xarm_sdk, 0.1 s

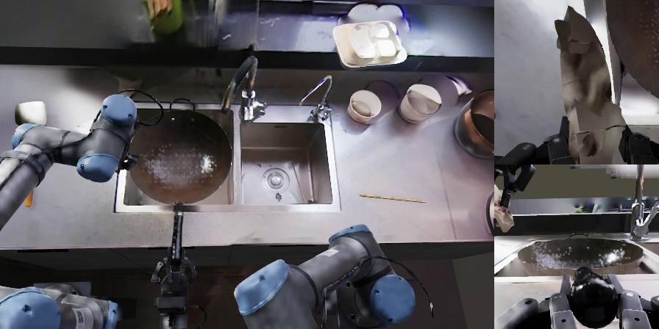R 158 117 259, 100 0 0, 0 -100 0, 36. L 390 304 355, -10 30 -95, -16 -95 -28, 41. Camera 0 0 1396, 36 -9 -93, -4 -100 8
right.set_servo_cartesian([158.2, 117.2, 259.2, 4.1, -89.7, 175.7])
right.set_gripper_position(354)
left.set_servo_cartesian([390.0, 304.1, 355.1, -163.6, 7.9, -7.2])
left.set_gripper_position(398)

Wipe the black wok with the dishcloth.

right.set_servo_cartesian([158.2, 117.3, 259.1, -2.1, -89.8, 181.8])
right.set_gripper_position(0)
left.set_servo_cartesian([396.8, 336.6, 377.1, -165.5, -2.9, -9.3])
left.set_gripper_position(20)
